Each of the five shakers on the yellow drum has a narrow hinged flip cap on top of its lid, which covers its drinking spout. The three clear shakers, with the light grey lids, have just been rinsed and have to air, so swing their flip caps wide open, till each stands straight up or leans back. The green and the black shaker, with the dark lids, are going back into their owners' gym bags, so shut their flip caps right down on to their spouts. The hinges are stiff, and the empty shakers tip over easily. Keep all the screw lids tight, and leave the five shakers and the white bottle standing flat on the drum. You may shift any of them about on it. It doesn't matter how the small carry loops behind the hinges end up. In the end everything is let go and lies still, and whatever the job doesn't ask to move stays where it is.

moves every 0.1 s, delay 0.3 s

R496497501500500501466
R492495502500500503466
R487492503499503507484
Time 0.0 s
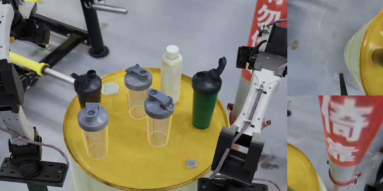C544 R589687486511553584599503485094 L410687508505588547599501488094

R486487504499506510500
R486484505499511514500
R487484505498515517500
R487485505498518519500
R488485505498520520500
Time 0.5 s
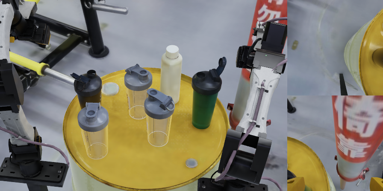C544 R583687487507557582599509486061 L410687508505588547599501488094

R488486504498521520500
R487485504498521520500
R486485504498522521500
R486485504499522521500
R485485504499523520500
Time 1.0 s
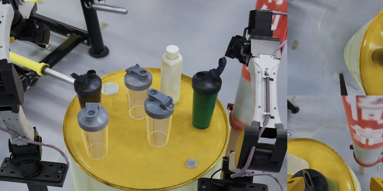C544 R575685487505565576591528469061 L410687508505588547599501488094

R484486504499522520500
R484487504499522519500
R486488504499521518500
R489488504500519515500
R491490505500517513500
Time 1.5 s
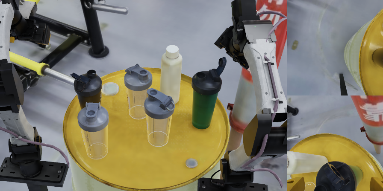C544 R567683487504573568574544448061 L410687508505588547599501488094

R493491504500515511500
R493492504501513510500
R494493504501511508500
R494494504500511508500
R493494504500512508500
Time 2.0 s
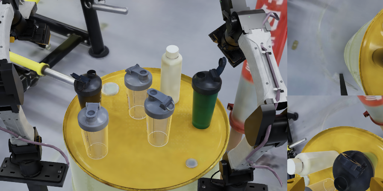C544 R561682487504577564555552434061 L410687508505588547599501488094

R495494504501510507500
R497494503502507504500
R500494502502505502500
R500494502502503501500
R501493503502502500500
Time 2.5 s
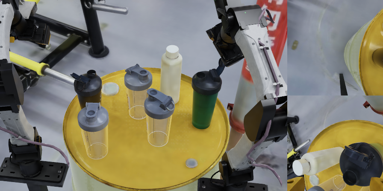C544 R559682488503579561542554428061 L410687508505588547599501488094

R500493503
R500495502
R501498501
hold
hold
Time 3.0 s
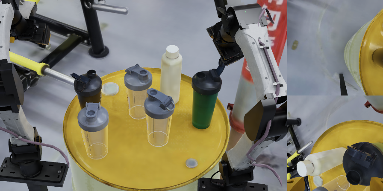C544 R558681488504578562540556427061 L410687508505588547599501488094

hold
R500505504496500499500
R500511508492500498500
R501519510487500497500
R502525510483499496500
R503526507482498495500
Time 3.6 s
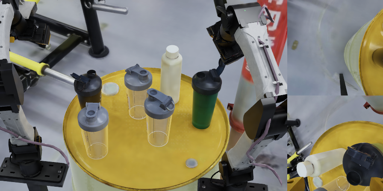C544 R558681489505579561540554426061 L410687508505588547599501488094

R503527506481498495500
R504526503483497496500
R504523503486497497500
R504519501489498498500
R503515500492498499500
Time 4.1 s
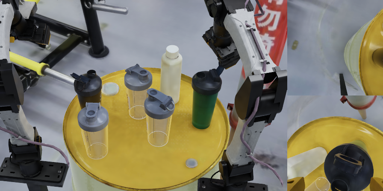C544 R559692491511592538543530415061 L410687508505588547599501488094

R502510500495498500500
R502510500496498500500
R502512500496498500500
R502515500495499500500
R503517500495499500500
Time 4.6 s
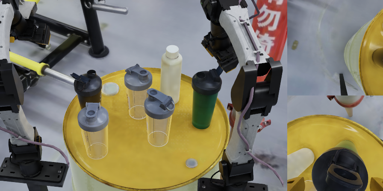C544 R560698491514595527545519413061 L410687508505588547599501488094

R503518501495499500500
R502517501495499500500
R501514500496499500500
R501511500497499501500
R501510499497499501500
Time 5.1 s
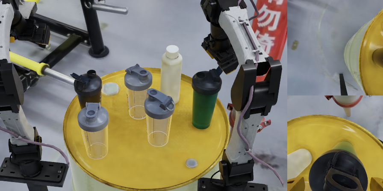C544 R560700492515596525546516412061 L410687508505588547599501488094

R501509499497499501500
R501509499497499501500
R500507499
R499505500
R499503500
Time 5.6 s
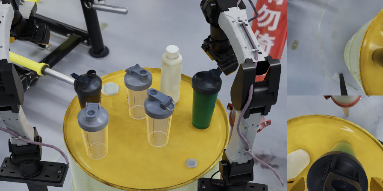C544 R561702492515596524546515412061 L410687508505588547599501488094

hold
hold
hold
hold
R501500500500500500465
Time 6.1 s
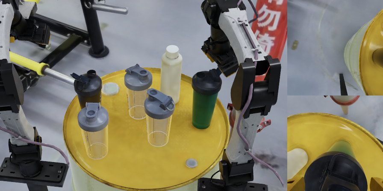C544 R561703491514596522546514413061 L410687508505588547599501488094

R500500500500500500465
R500500500500500500484
R500500500500500500495
R499506500501500498495
R498511500501500495495
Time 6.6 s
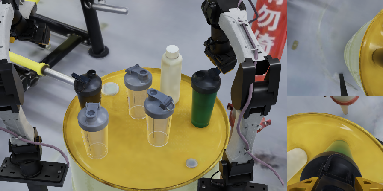C544 R561703491514597522547513413032 L410687508505588547599501488094

R498511499502501491505
R496510501501501487500
R496509501500502485500
R496508501500503485500
R497499501499503490500
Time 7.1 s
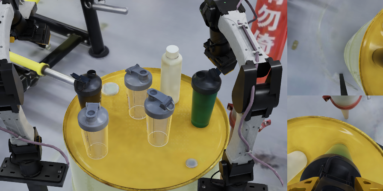C544 R561703491519595526549514414032 L410687508505588547599501488094

R498489501499504495500
R498490502499500498500
R498490503502496499500
R498490504503490499500
R498490504502484499500
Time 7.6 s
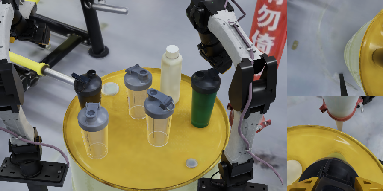C544 R560703492531592525550507414032 L410687508505588547599501488094

R498491504502481500500
R498491501502479500500
R499491499502479500500
R499491498501478500500
R499491499501478500500
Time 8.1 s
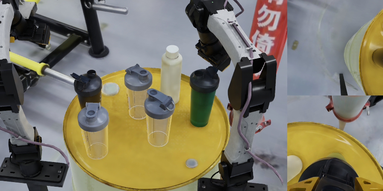C544 R559703495528591529561506421031 L410687508505588547599501488094

R498491499502478500500
R497491499502478500500
R496491499502478500500
R496491498502480500500
R497491498502483500500
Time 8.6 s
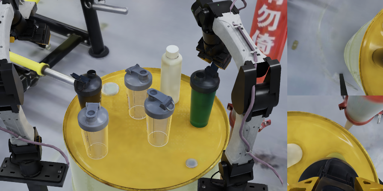C544 R558703496519592535579507439031 L410687508505588547599501488094

R498496497502488500500
R499500496502493501500
R499507495504496499500
R498514496505498497500
R498514496502499498500
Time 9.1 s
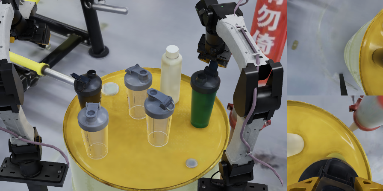C544 R557703497512592538590506456031 L410687508505588547599501488094

R493514494502499496500
R490515493503499494500
R489515491506499491500
R490515491507500490500
R491515491508501489500
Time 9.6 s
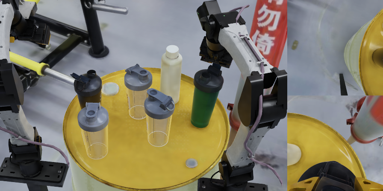C544 R560702498519585550591505458031 L410687508505588547599501488094

R491515491508501489500
R492515491509502489500
R493515491509502489500
R494516491510502488500
R494516491510501488500
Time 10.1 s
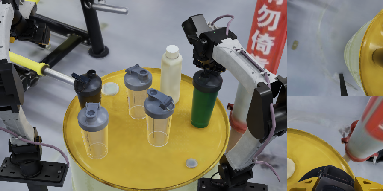C544 R558701497532569565591495460031 L410687508505588547599501488094

R495516491510501488500
R494517491509500488500
R494514492508499489500
R494512493506499490500
R495512494501498494500
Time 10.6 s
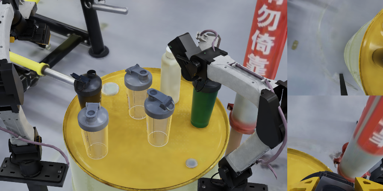C544 R557701496545546577589487455031 L410687508505588547599501488094

R496511495498498497500
R496511496496497499500
R496512497496497499500
R496512497496497499500
R496512497496497499500
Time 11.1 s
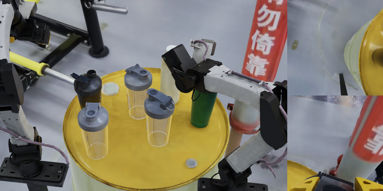C544 R556701495550533580586483453031 L410687508505588547599501488094

R497511497496497499500
R497511498496497500500
R497511498496497500500
R497511499495497500500
R497511499495497499500
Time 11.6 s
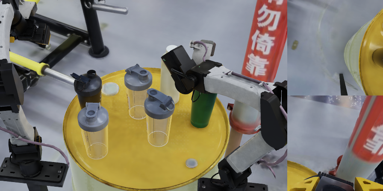C544 R556701494550532580586483452031 L410687508505588547599501488094

R496511499495497500500
R496510499496498500500
R496510500496498500500
R496510500496498500500
R496509500496498500500
R497508500496498501500
R497508500497498501500
R497508500497498501500
R497508500496498500500
R496509500496498500500
R497508500496498501500
R497508499497498501500
R497508499497498501500
R497508500496498501500
R498504500498499500500
R500500501500500500500
R500500500500500500529
R500501500499500500529
R499492502501501501515
R497488503501502502500
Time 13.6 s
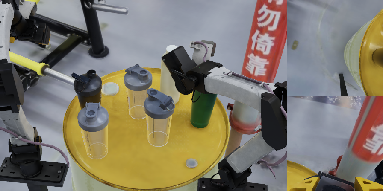C544 R556702494550532580587483453038 L410687508505588547599501488094

R495484502500503505500
R492480501500505509500
R491479500499507515500
R491477501500510520500
R493477503501513524500
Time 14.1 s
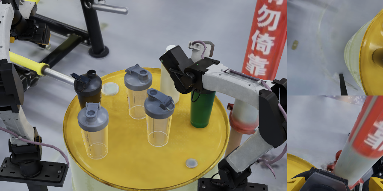C544 R555703493551538578586478455059 L410687508505588547599501488094

R495475505502515525500
R497477507502515525500
R499479508501516524500
R499482508500515523500
R499484508499514522500
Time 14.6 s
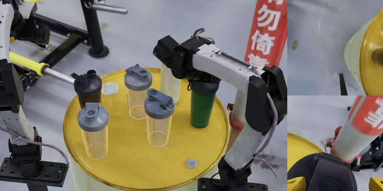C544 R553703490550559563585481451059 L410687508505588547599501488094

R499487507498514521500
R499488507496513520500
R498490507498511518500
R497490506499509516500
R497489505501507512500
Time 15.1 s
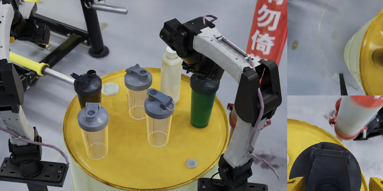C544 R552704489543579543578492438059 L410687508505588547599501488094

R499485508504506508500
R501483510507504504500
R503481511509504502500
R505480511510504500500
R506480511510504500500
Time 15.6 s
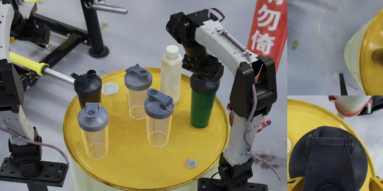C544 R550708487532590530574496433059 L410687508505588547599501488094

R506480512510504499500
R507483510508503499500
R506488506506502498500
R505493503504501498500
R503495502
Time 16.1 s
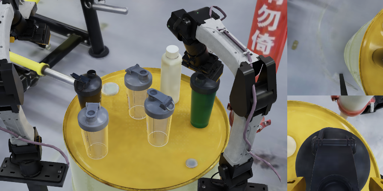C544 R550706488530590532573500431059 L410687508505588547599501488094

R501496501
R500497500
R500498500
hold
hold
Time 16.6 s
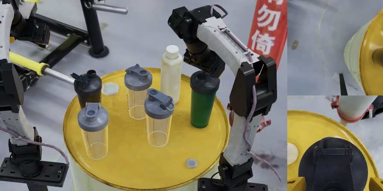C544 R552704490533588535572501430059 L410687508505588547599501488094

hold
hold
hold
hold
R500500503
R501500506
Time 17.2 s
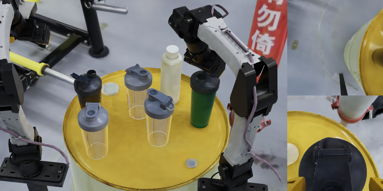C544 R552703490532588535572502430059 L410687508505588547599501488094

R501500508
R500502509
R499504507
R498506505497499499500
R498507503496499499500
R497507503496499499500
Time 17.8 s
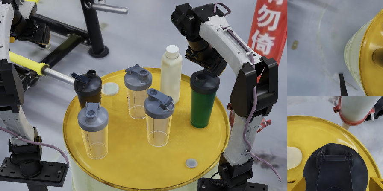C544 R553701492532587537571504429059 L410687508505588547599501488094

R498507503497499499500
R498508502496499499500
R498507501497499499500
R499505500
R499502499
